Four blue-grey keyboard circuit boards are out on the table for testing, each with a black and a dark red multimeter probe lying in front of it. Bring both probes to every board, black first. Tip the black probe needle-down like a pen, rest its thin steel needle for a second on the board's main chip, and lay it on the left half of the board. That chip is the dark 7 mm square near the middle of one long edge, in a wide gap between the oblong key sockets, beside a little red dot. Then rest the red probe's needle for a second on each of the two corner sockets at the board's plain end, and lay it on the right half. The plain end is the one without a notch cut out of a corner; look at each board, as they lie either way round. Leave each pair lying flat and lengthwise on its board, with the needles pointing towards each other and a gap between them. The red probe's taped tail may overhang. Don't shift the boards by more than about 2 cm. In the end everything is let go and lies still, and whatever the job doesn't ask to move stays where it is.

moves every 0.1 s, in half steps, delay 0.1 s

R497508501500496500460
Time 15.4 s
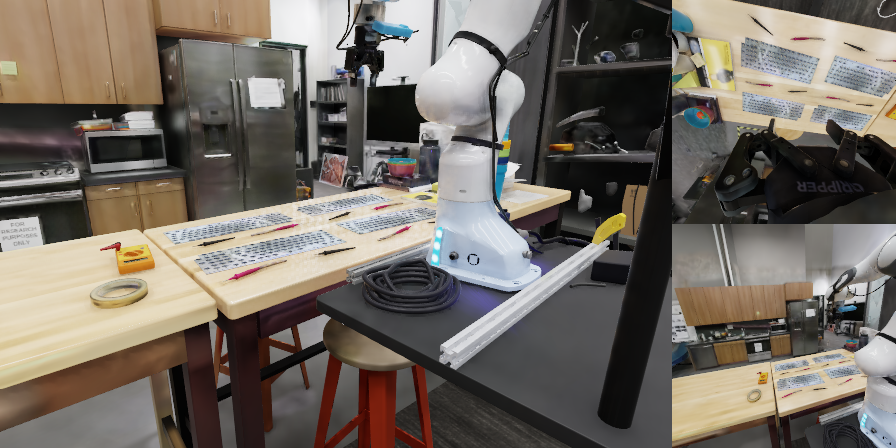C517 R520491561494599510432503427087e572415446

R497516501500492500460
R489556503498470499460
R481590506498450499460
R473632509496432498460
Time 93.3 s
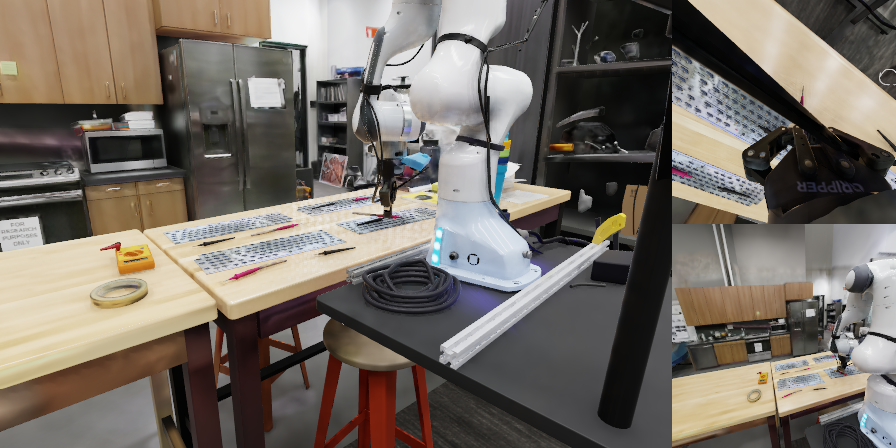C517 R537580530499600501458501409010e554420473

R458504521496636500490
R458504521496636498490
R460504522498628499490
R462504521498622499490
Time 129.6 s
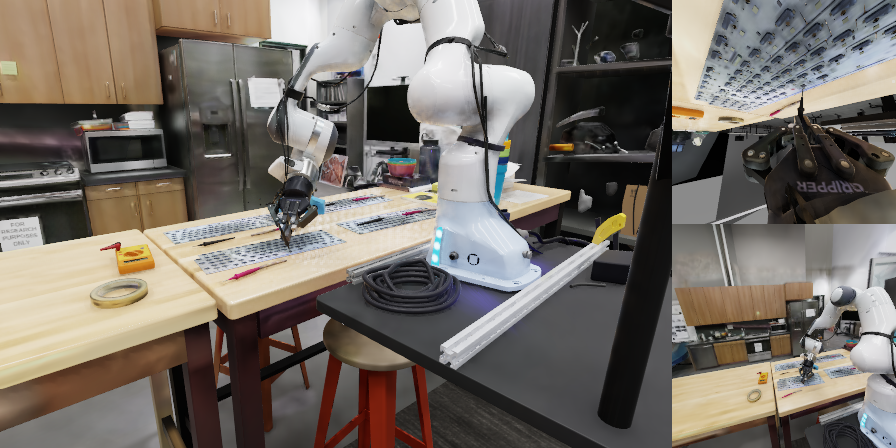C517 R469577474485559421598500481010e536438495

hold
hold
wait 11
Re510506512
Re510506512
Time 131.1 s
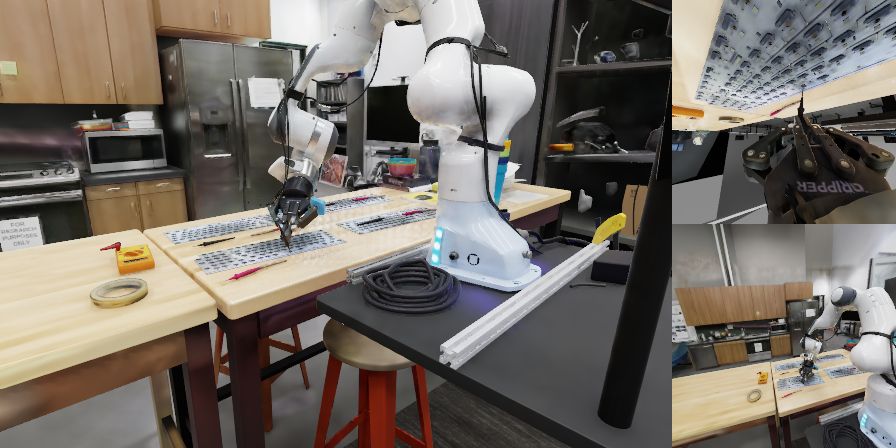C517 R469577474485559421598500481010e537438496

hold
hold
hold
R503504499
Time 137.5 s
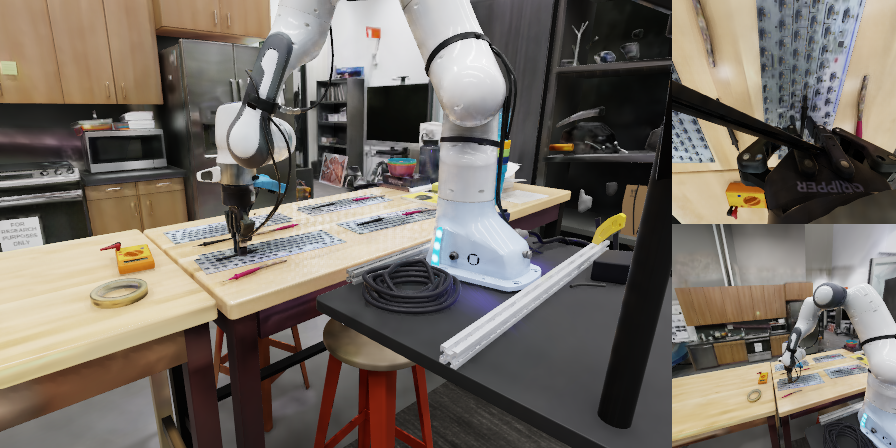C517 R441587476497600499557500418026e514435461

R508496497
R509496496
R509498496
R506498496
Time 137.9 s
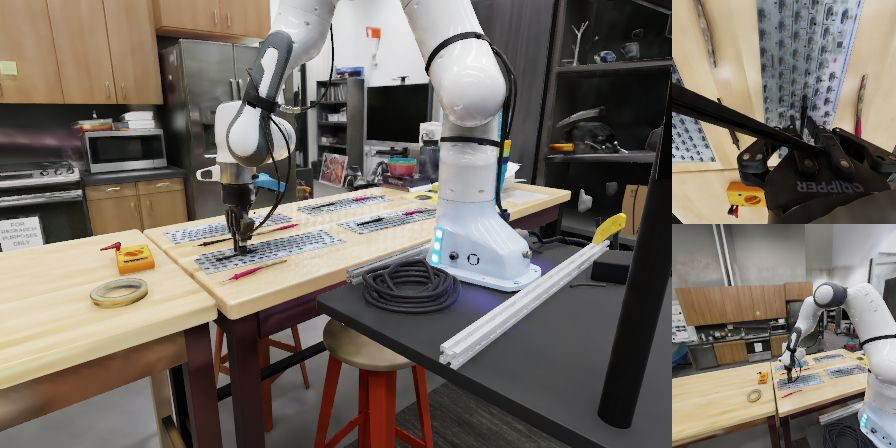C517 R441586476497600498556500417026e514434461

R505500498
hold
hold
hold
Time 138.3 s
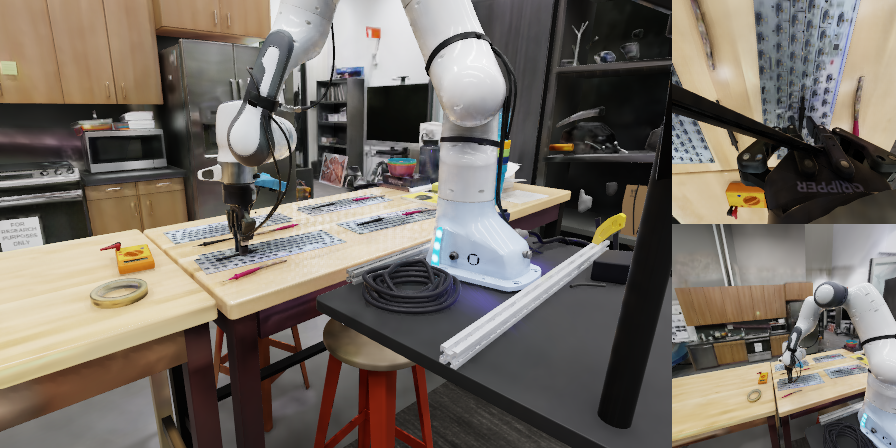C517 R442586476498600498556500417026e515434461

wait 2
R498494499
R498488499
R498466499
R499446497
R502440492500518500500
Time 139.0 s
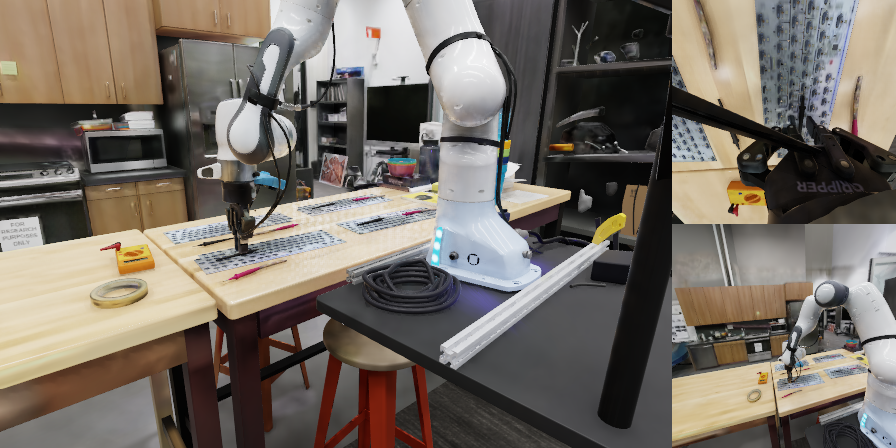C517 R442584476498600498556500417026e516433461

R506440485500538500500
R511458470501572498500
R516478461501598498500
R517492455502618496500
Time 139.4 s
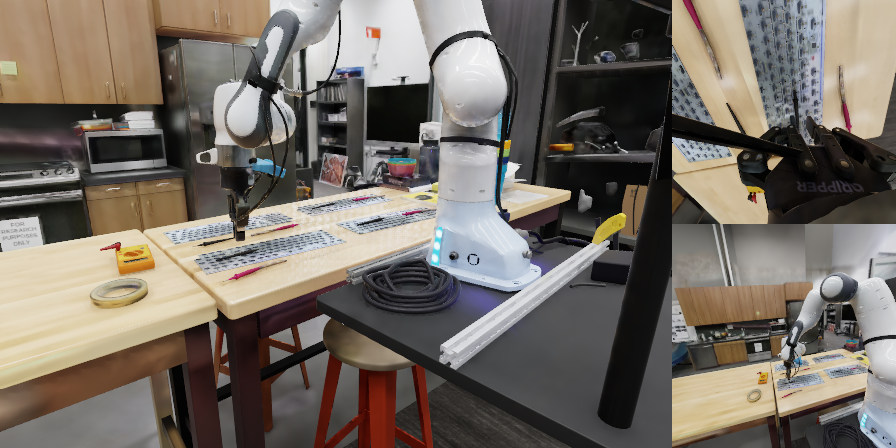C517 R442576474497600498537499407026e521429458

R516500452502628496500
R514500455503632499500
R510500458503634499500
R509500460502634501500
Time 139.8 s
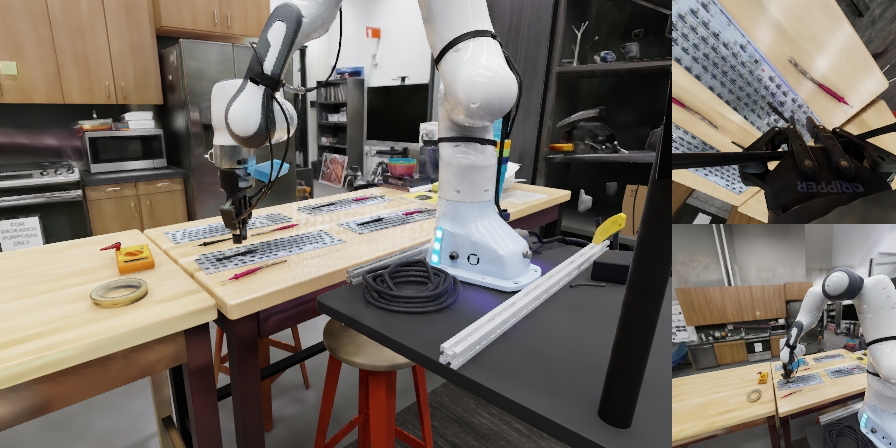C517 R445576466500600499475499403026e522427451

R508500462504634502500
R508500462504636502500
R508500462504636502500
R507500461503636504500
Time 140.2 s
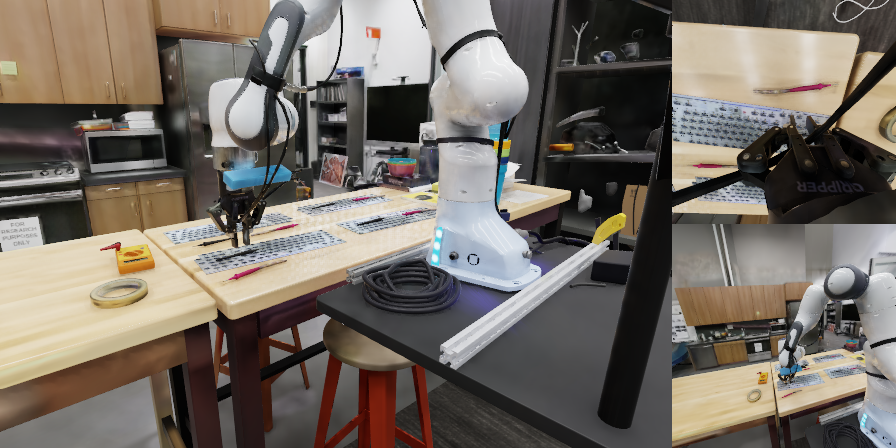C517 R446576459501600500420501440026e523426446

R507500461501634503500
R507498461501634503500
R507498461501634503500
R507500465504628502500
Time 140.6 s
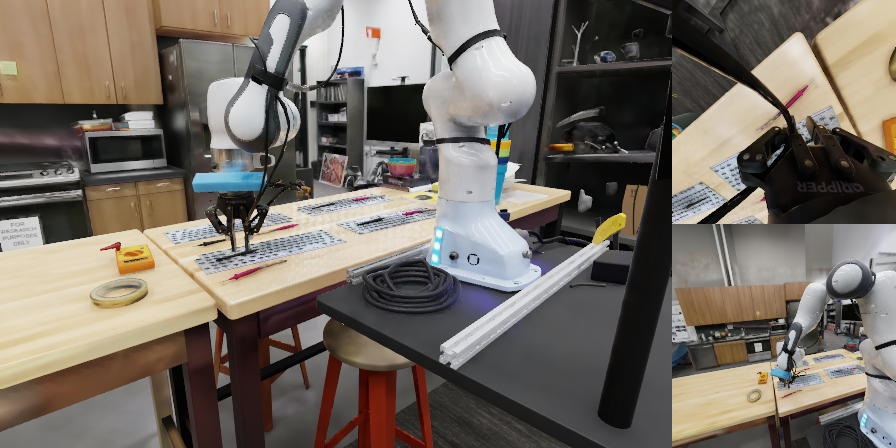C517 R448576452501600499400501504026e524426440

R506502467504618502500
R502512479502588501500
R499522488502560501500
R496532503504534502500
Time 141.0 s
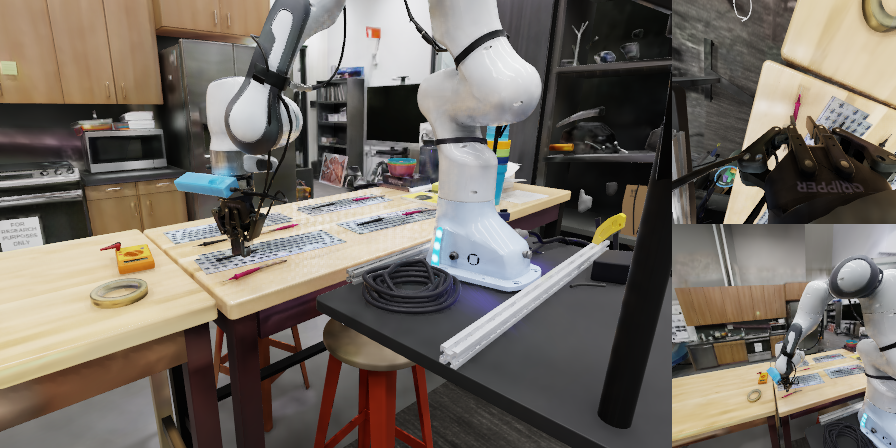C517 R450576446501600499417502555026e525426436

R492542512504518502500
R489540512505510503500
R486534511505504503500
R484524510505502503500
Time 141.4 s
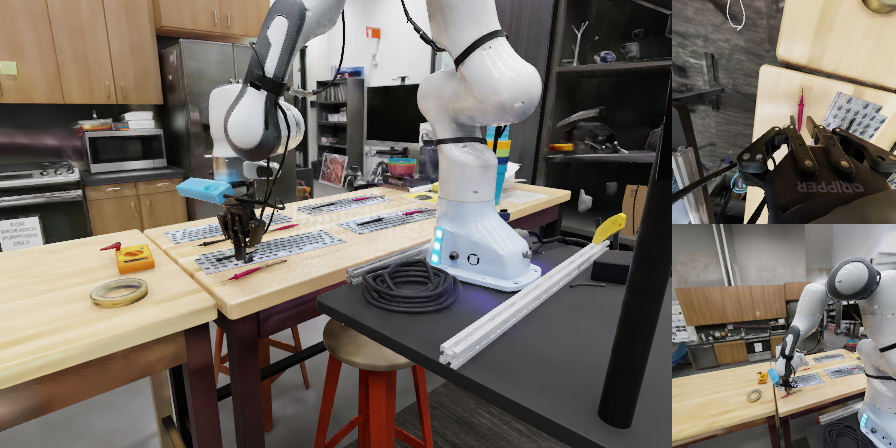C517 R451580445501600498423502564026e524427435

R481516511
R481512511
R479510510
R479510510
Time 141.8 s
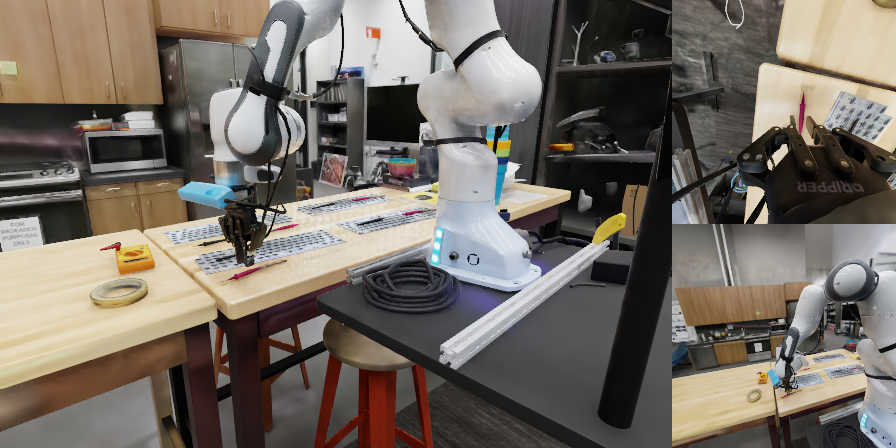C517 R452581445501600499423502564026e522428434

R482510509
R486510506
R489506503
R495504502
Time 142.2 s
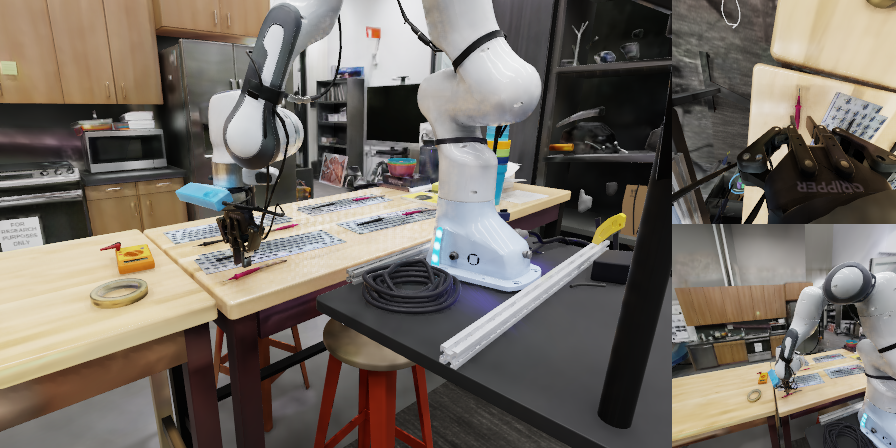C517 R450582447500600500423500564026e521429434

hold
hold
R503496499
R503496499
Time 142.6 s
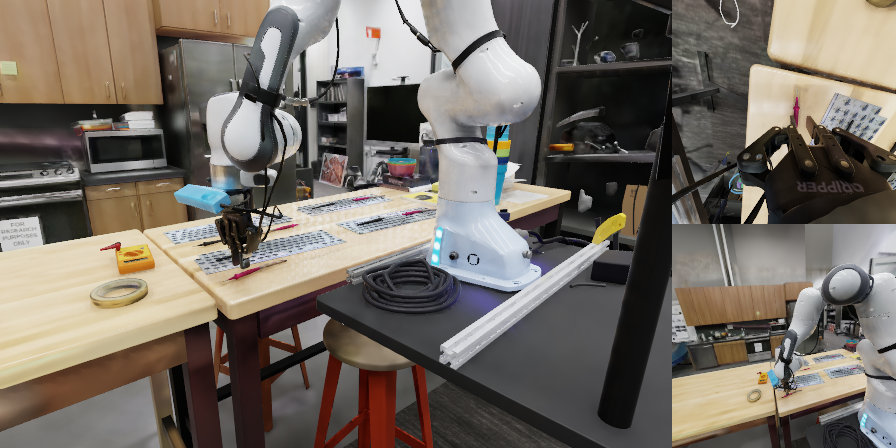C517 R449583447500600500424500565026e520430433

R503496499
R503496499
R503496499
R503496499
R503496499
R503496499
R504502500
R509508500
R513516502
R514524503500498500500
R513526505
R511528505
R508526506
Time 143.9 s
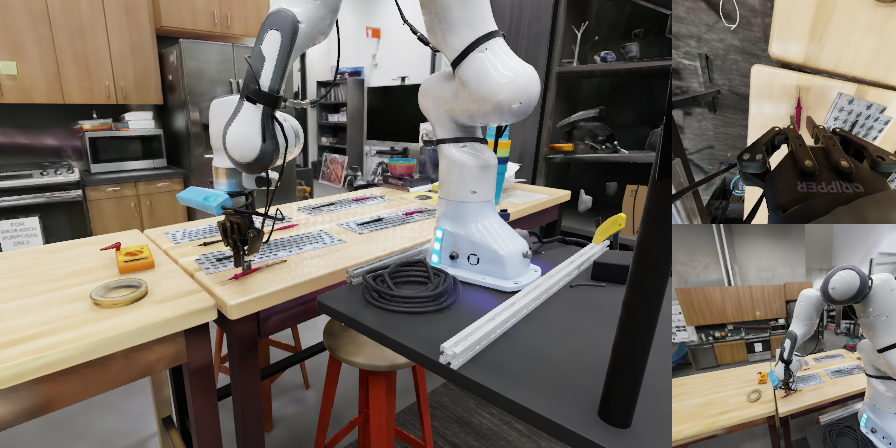C517 R450584446500600500425500566026e519430434

R506524505500494500500
R504520505500494500500
R504516506500494500500
R504514506500494500500
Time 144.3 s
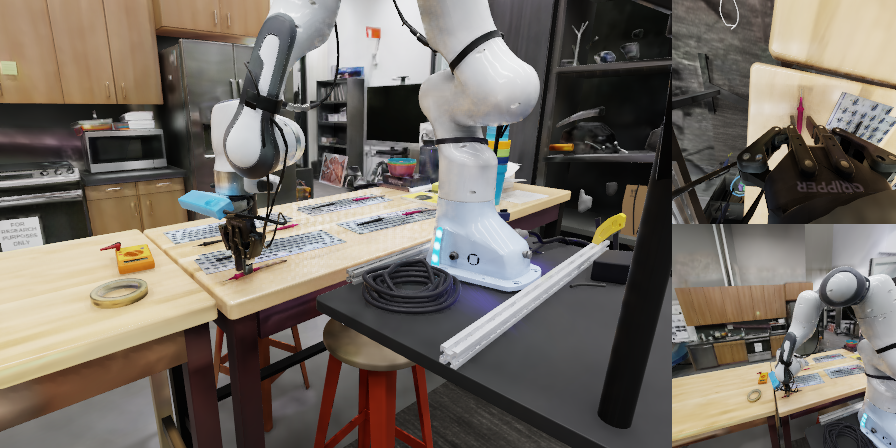C517 R451586446500600500425500566026e518431433

R502512505503494499500
R503512504503494499500
R503510504
R501508503
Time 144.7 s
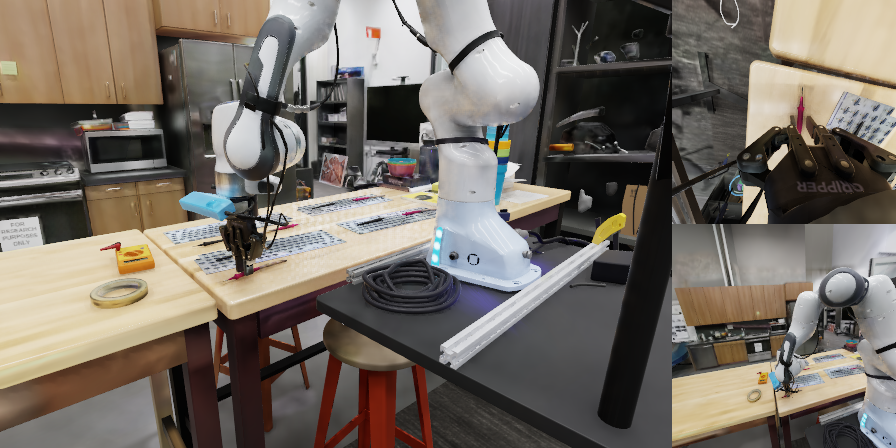C517 R451587447500600500424500565026e518431433

hold
hold
R497498496
R496498498
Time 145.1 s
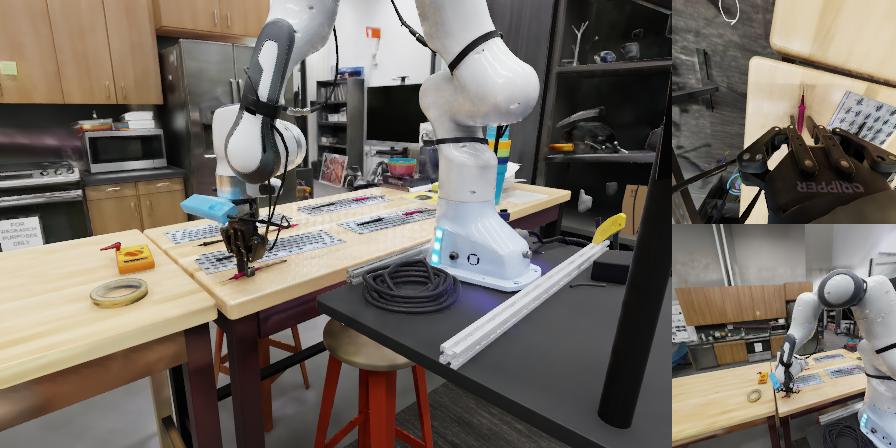C517 R451588447500600500423500564026e517432433

R496498498
R497498501
R498498504
R498498504
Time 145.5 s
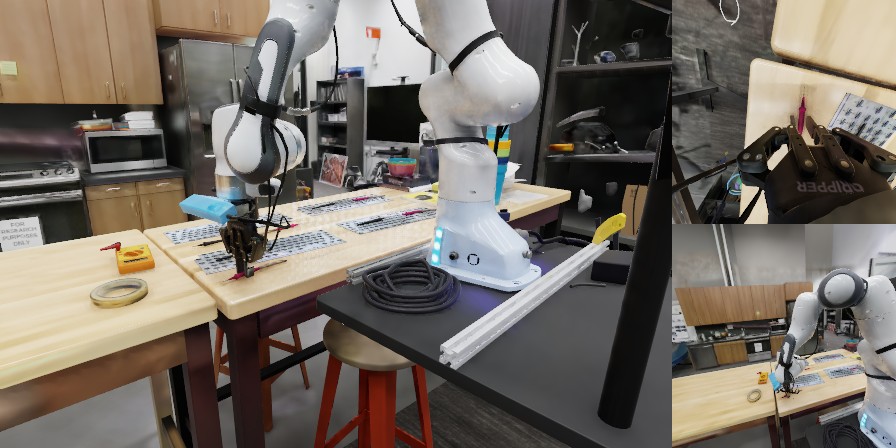C517 R451588447500600500423500563026e517432433

hold
hold
hold
hold
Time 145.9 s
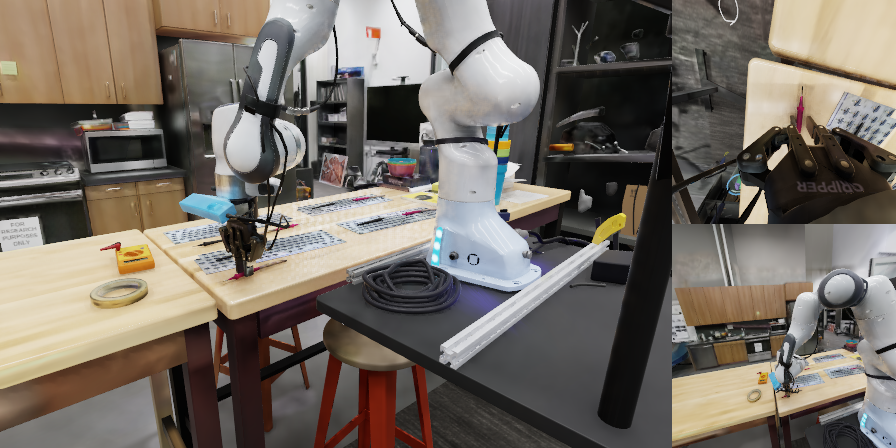C517 R451588447500600501423499564026e517432433

hold
R501500498498500499474
R500500500498500499474
R500500500498500499477
R500500500498500499486
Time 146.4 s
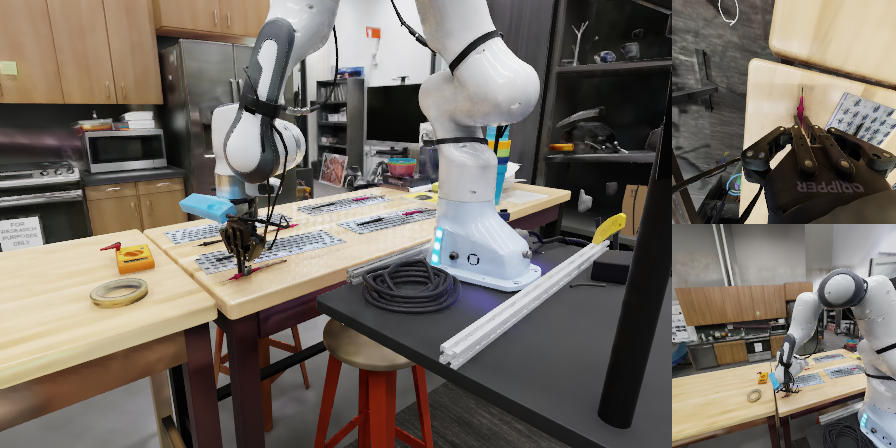C517 R451588447500600501423499564012e517432433

R501494498498500499490
R500488500498500499490
R500470500500500500490
R502452501
